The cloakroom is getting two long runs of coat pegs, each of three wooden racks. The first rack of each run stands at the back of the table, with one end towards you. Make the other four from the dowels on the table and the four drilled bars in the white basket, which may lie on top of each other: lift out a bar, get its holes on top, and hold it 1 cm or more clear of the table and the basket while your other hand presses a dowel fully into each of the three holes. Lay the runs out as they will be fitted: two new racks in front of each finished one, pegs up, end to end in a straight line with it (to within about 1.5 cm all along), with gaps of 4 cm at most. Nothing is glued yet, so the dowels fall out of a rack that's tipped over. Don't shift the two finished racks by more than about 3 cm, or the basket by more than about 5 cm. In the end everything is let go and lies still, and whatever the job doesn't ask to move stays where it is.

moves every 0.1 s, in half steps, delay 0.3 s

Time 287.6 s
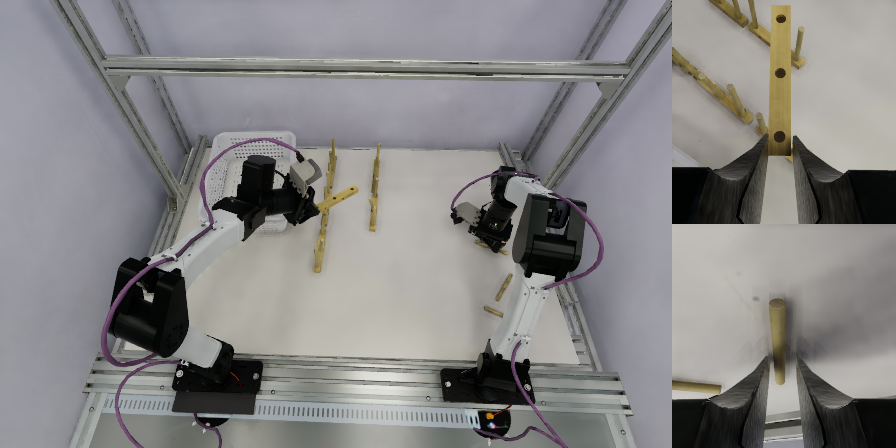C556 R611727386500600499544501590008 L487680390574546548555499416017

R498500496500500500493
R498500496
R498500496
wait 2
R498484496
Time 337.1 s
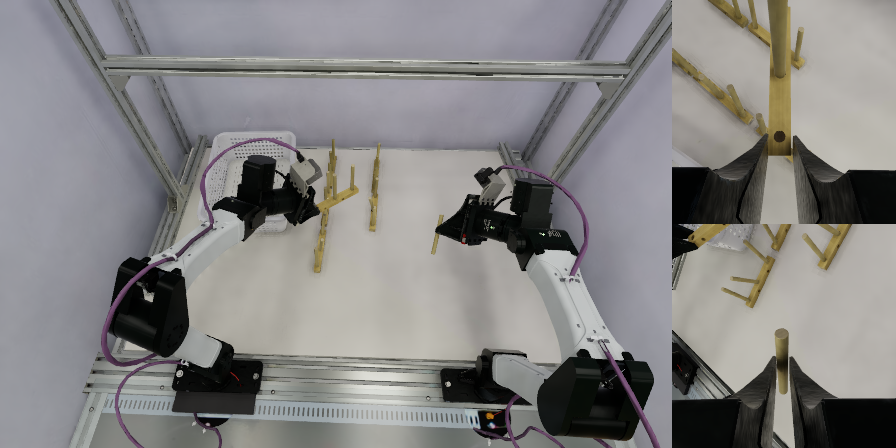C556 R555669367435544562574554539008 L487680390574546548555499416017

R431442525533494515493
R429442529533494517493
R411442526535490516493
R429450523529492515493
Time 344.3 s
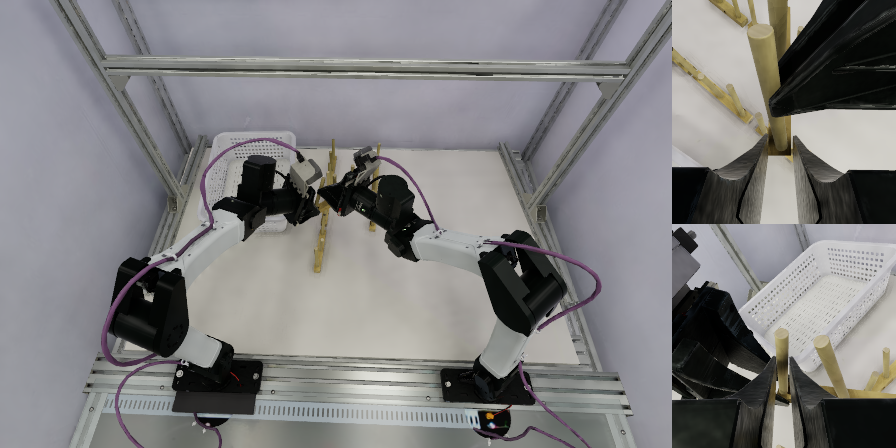C556 R489665392423499564559538571008 L487680390574547548555499416017

R500506498
R500510498
R500512498496500496493
R502510502504500494493
R504508504510500490493
R506508504511502487493
R504510504511500487493
R504510502511500487493
R504510504509500488493
R498510496515496485493
R496508492521492481493
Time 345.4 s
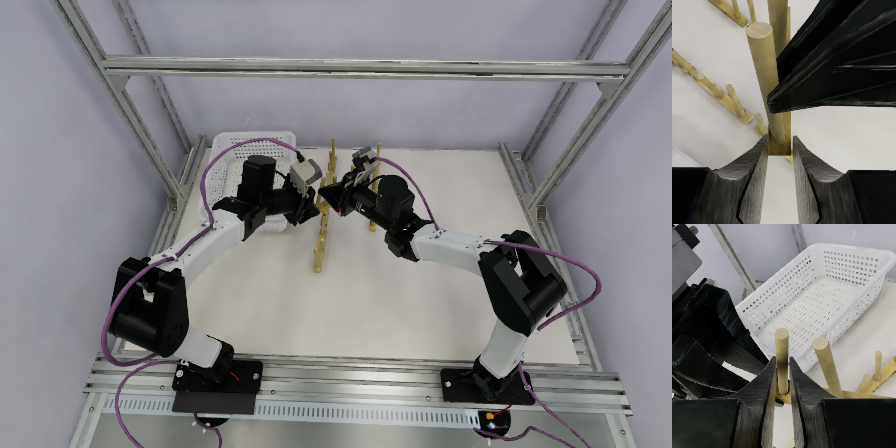C556 R490665393423499564561532573008 L487680390575546548555499416017

R491508488525490479493
R491510488527488477493
R494510490523490479493
R491510488523490481493
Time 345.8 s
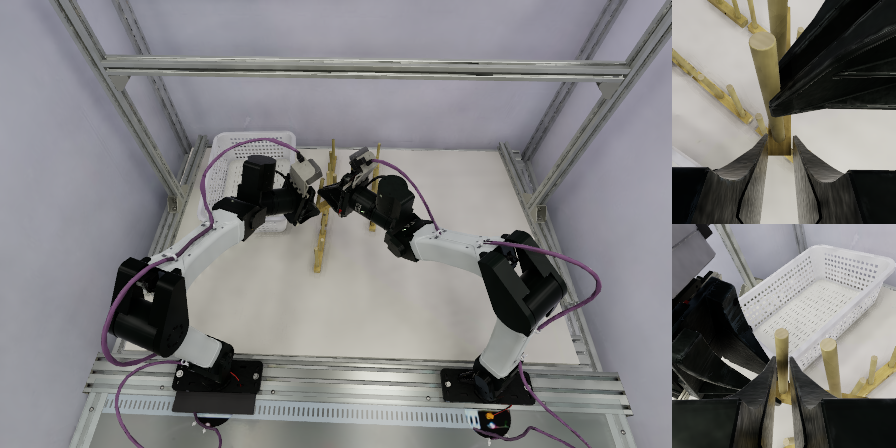C556 R489665392422499562560525576008 L487680390575546548555499416017

R491510486523490481493
R491510488519490483493
R494508490513492487493
R496508492508496492493 L498504498
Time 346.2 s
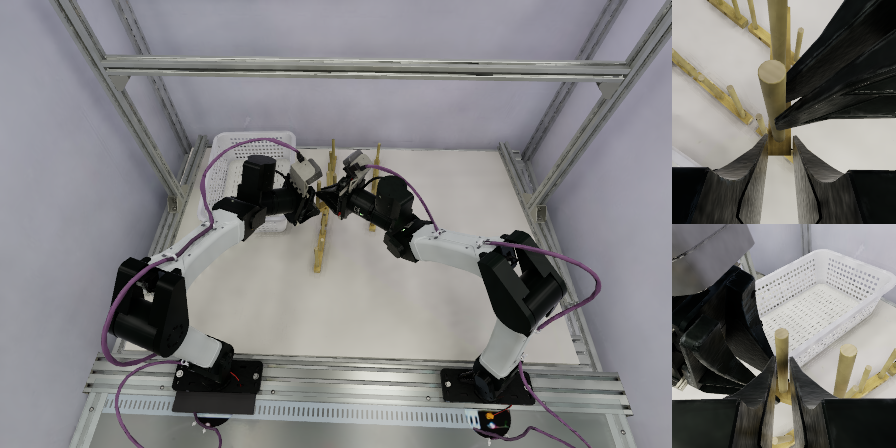C556 R488665390418499557557510582008 L487680390575546548555499416017

R498508494504498494493 L498504498
R498508496 L498504498
R500508496
R500506496
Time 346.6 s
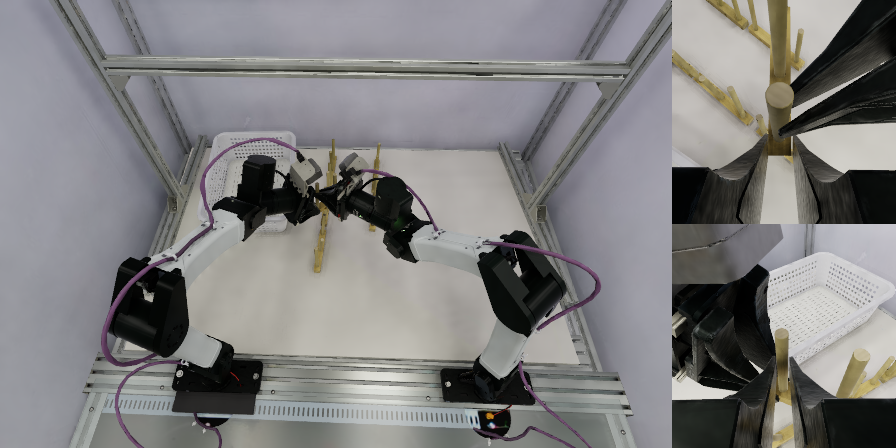C556 R487665389416499555555504584008 L487680390575546548554499416017

R500508498
R500506498
R500506498
R500506498
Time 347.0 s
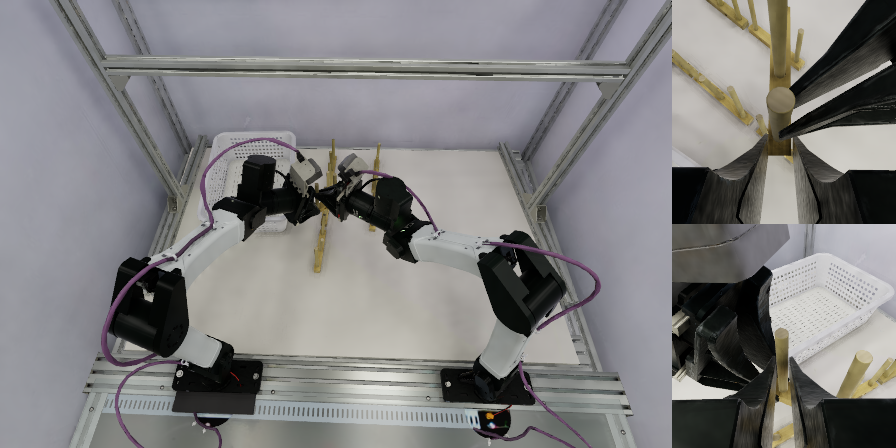C556 R487665389416499555554502584008 L487680390575546548555499416017

R500506498
R502504500
R502504500
hold
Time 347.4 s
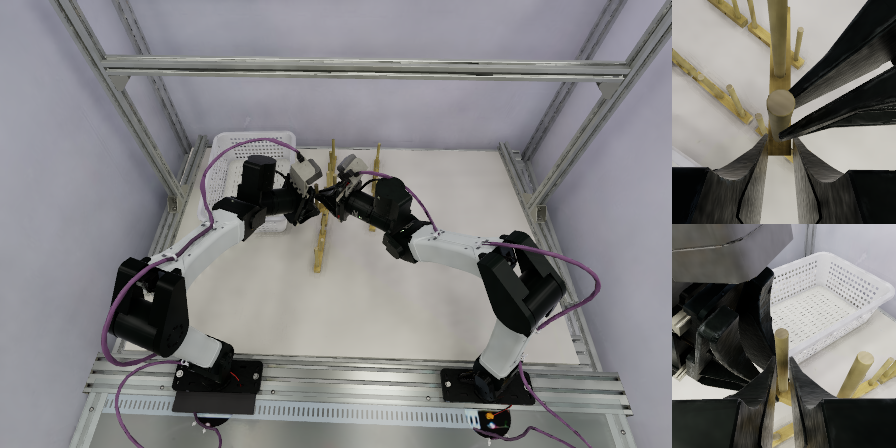C556 R487666389416499554554502584008 L487680390575546548555499416017

R502504500
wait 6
L502496502
R502500500500500500514 L502496502
R502500500500500500508 L500496502
R500500500500500500507 L500496504
R496480502504498506500
R494466502508496510500
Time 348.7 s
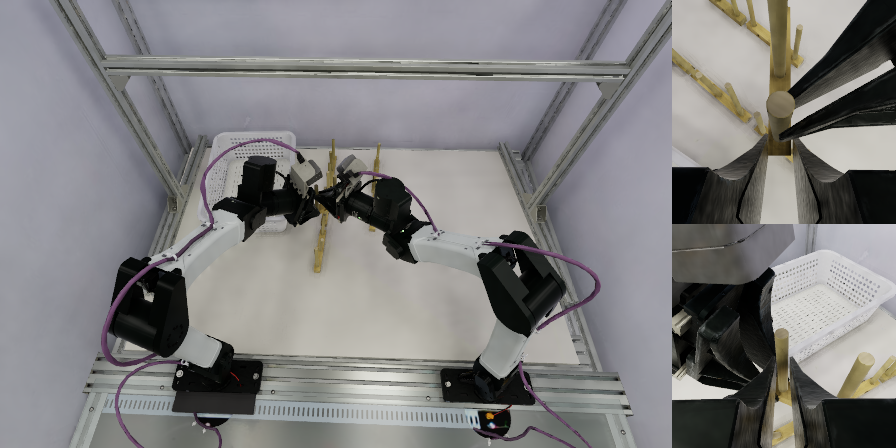C556 R487669389417503555555503583018 L487681390575547548554499416017

R492466500510496510500
R492466500510496510500
R492468498508496508500
R494474502506498506500
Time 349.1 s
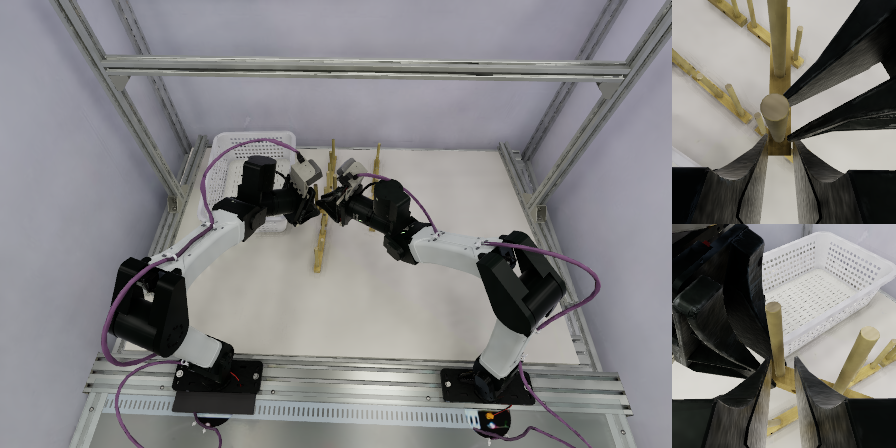C556 R488670389417505556556503583016 L487681390575547548554499416017

R498480500504500504500
R502484500
R506486498
R512488495
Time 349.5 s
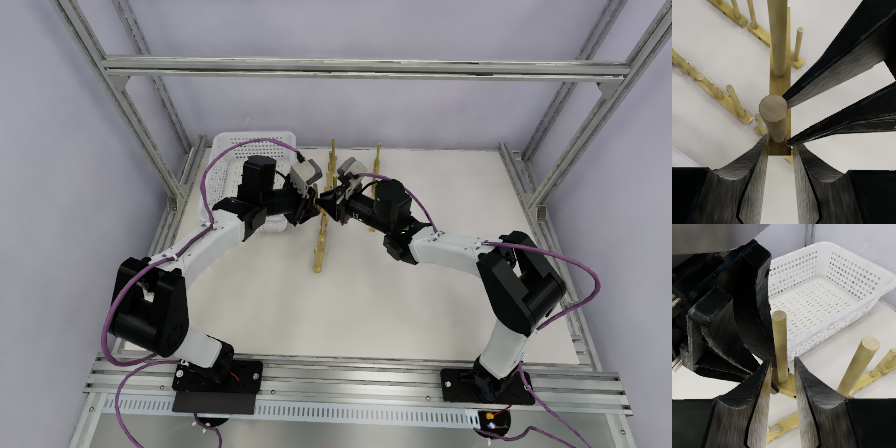C556 R487668389416502555555502584016 L487680390575546548554499416017

R520490489
R527490483
R553490468
R574486457498502502500
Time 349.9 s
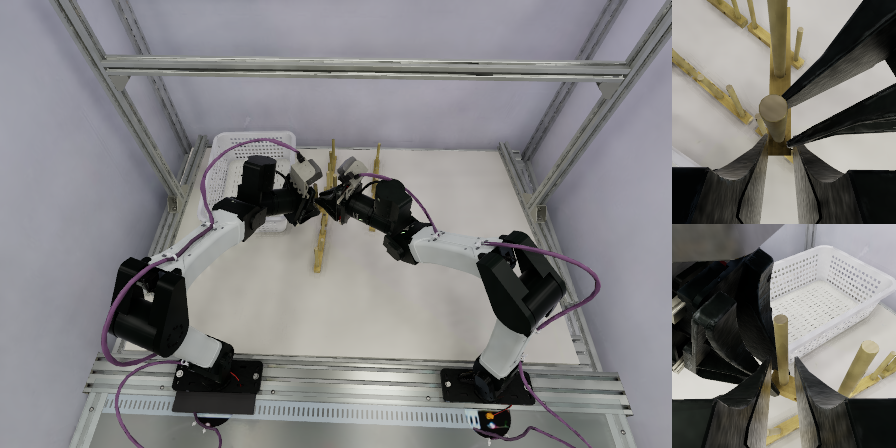C556 R487668388416501554554502584016 L487680390575546548554499416017

R574484457
R580486464488506507500
R581500470476510507500 L500504498
R577516476470510505500 L500504498
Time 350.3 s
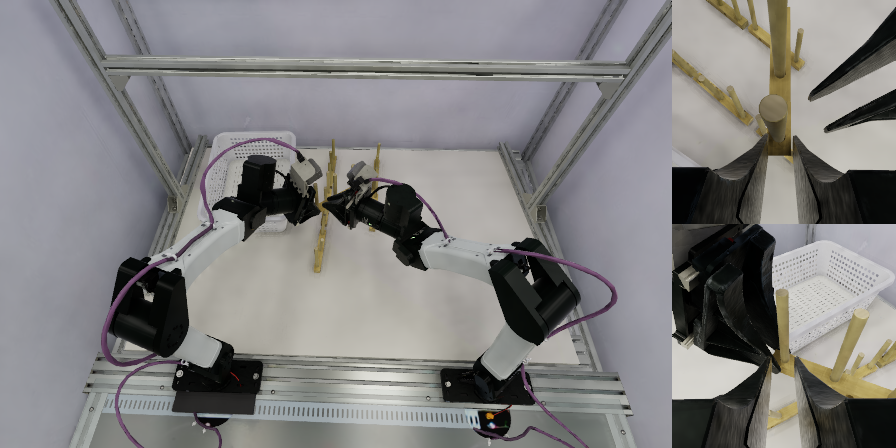C556 R496667384416500555555502584016 L488680390575546548554499416017

R585528480460514506500 L500504498
R587538482452516508500 L498504498
R567542481456512506500 L498504498
R571546481452514506500 L500504498500496502490
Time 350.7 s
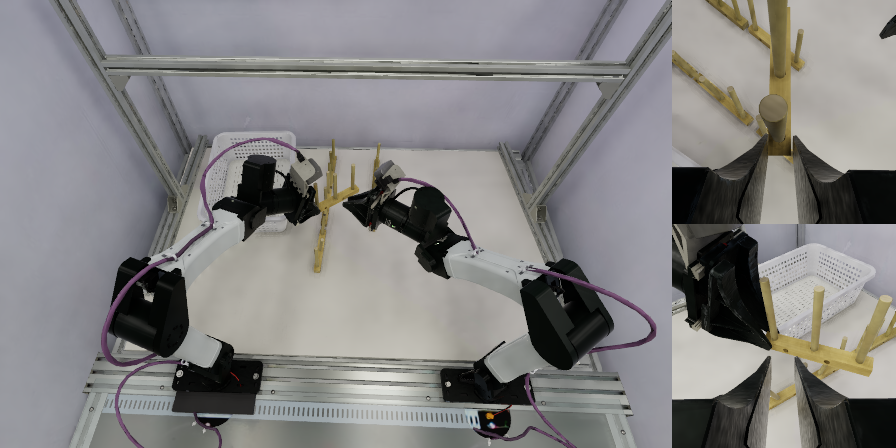C556 R505663382419499558558508581016 L488680390575546548554499416017

R573548479450514506500 L504504496
R563548479454510504500 L504504496
R573548479452514506500 L510504490500490500490
R575548477448512508500 L515502485500486498490
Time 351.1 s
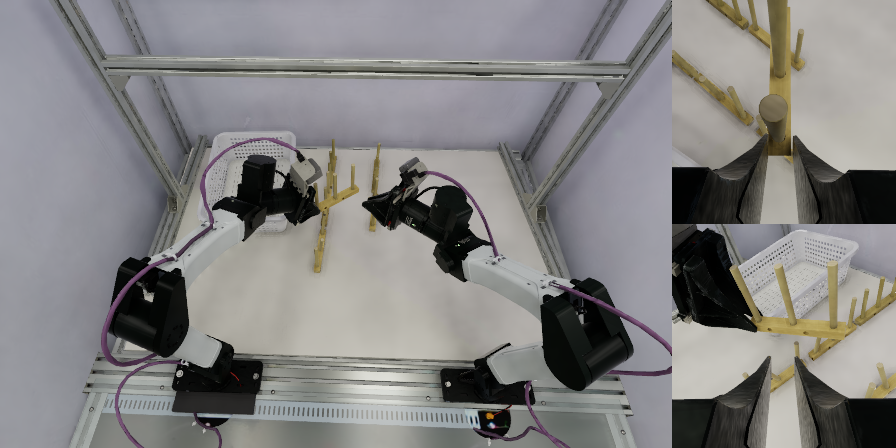C556 R517664381423505564563525573016 L487680390574546549555500417017

R561550475454510506500 L513502485500486498490
R571550475452512506500 L515504485500482498490
R571552471448512508500 L515506487500476498490
R557550469454508506500 L512510489500478498490
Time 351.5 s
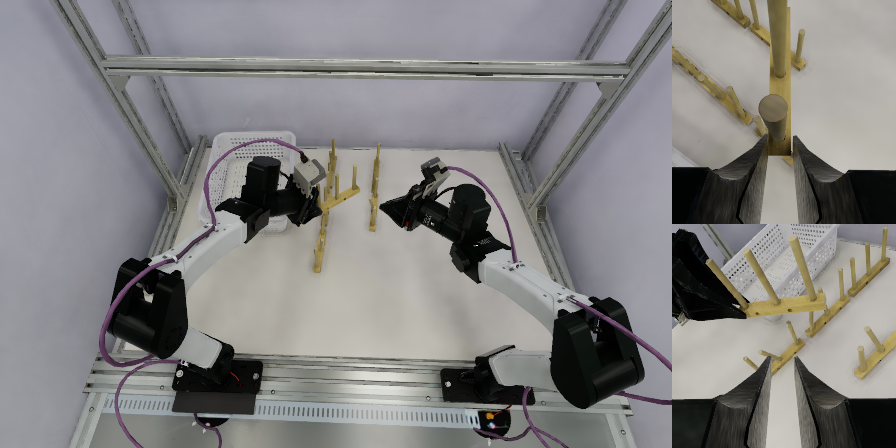C556 R530665381429512569567540562016 L490680389572547551557500418017

R567548473452512508500 L515508485500476498490
R567546469450510510500 L514504489502472496490
R567542469450510510500 L519504487504470496490
R565534473454512510500 L523504483504468496490
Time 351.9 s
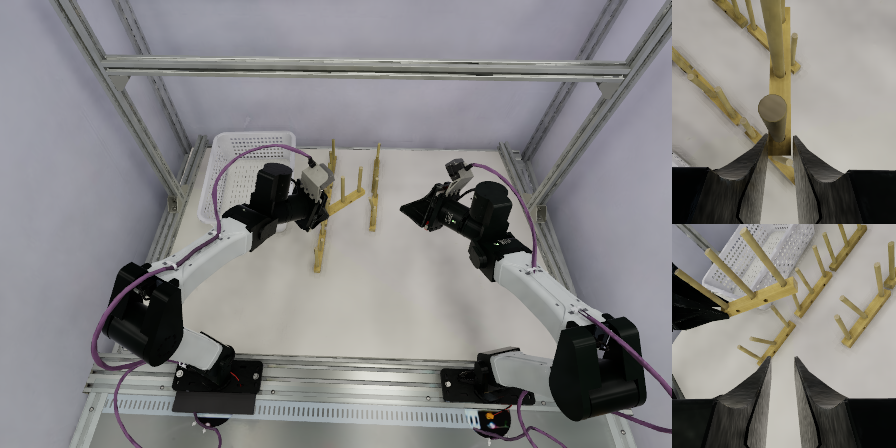C556 R539668380433520571569550552016 L493680386569547555562500422017

R539520474464506510500 L519504485504466496490
R523508475474502507500 L516502489504464496490
R509502480482498505500 L514502491504462496490
R503500482488498503500 L514502491504462496490
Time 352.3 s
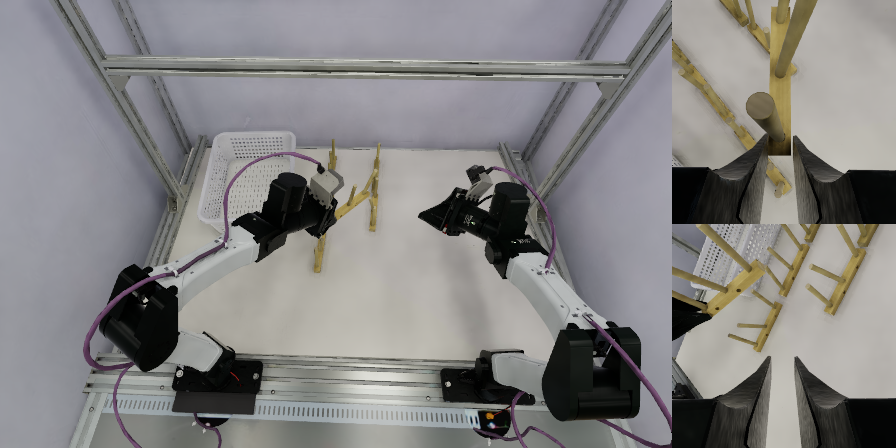C556 R551674379438532571570563533016 L498681382562547562570501429017

R499498486492498502500 L514504491504462496490
R497498488492500502500 L514504493504462496490
R500496490494500502500 L516504495504460496490
R500496490 L518506497502460496490
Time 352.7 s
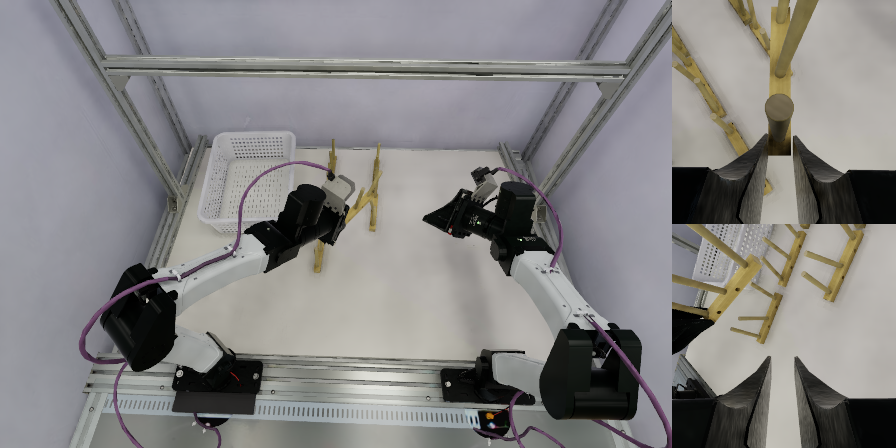C556 R552674377437534570569566531016 L503680379555547569577502436017

R500496492 L520504497502460496490
R500494494 L520500499504460496490
R500496498 L518500495504460496490
L516506493502460498490
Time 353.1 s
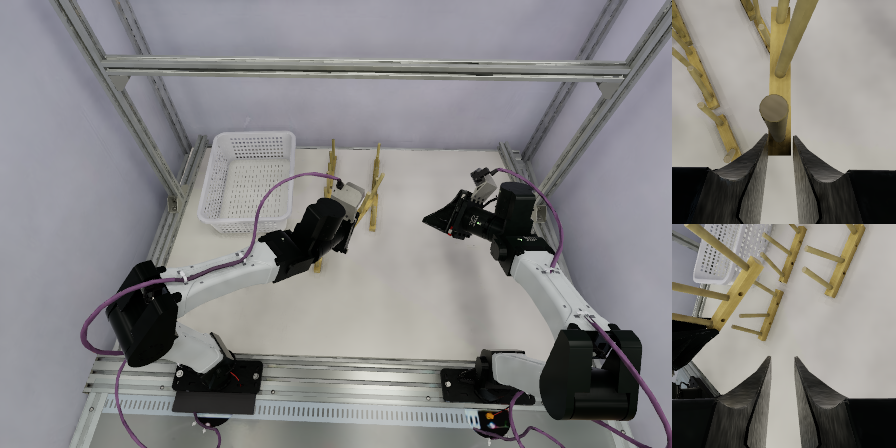C556 R552675376436535569569567529016 L508681375545546576585502448017

L512510491502460500490
L512512491502460500490
L510518492502460502490
L510522490500460502490
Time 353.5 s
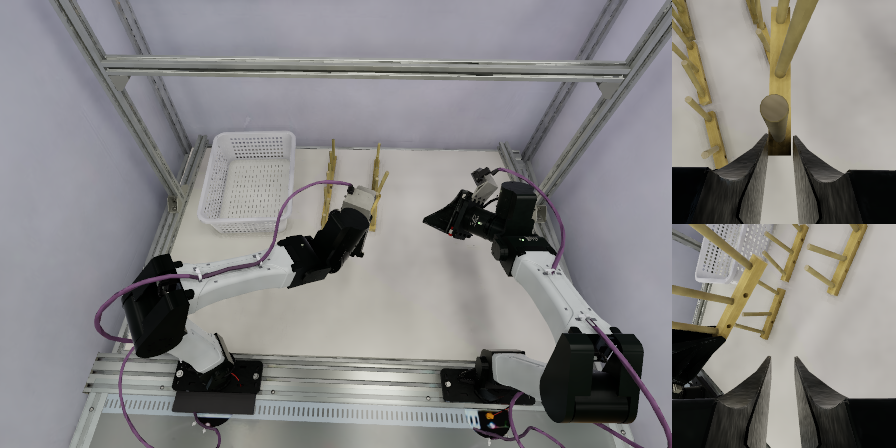C556 R552674376436536568568567529016 L513680372536544582591501459017

L508536490500462504490
L505546488502462504490
L498570492502466504490
L492588494502472504490
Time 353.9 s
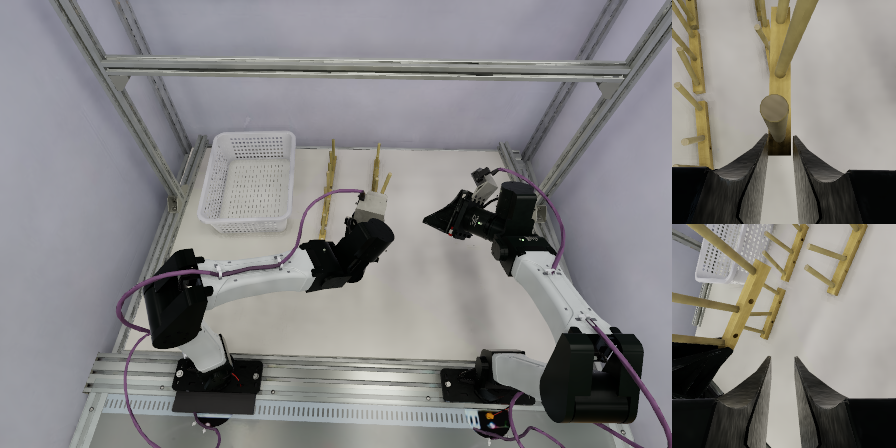C556 R552674376436536568568567529016 L518681370526543586596500472017

L486598501502478504490
L480606505504484504490
L480590505504488504490
L484592503504490504490
